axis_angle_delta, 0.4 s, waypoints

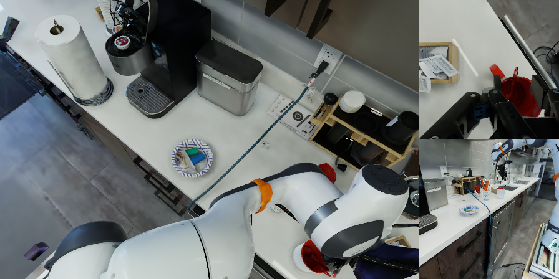R 564 -408 206, -17 -34 -93, -85 53 -4, 40. Camera 323 -171 944, 34 30 -89, 67 -75 0

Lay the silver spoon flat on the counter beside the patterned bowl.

position: -0.7 1.3 -1.5; rotation: -0.72 -0.19 0.67 2.2; gripper: 4.0
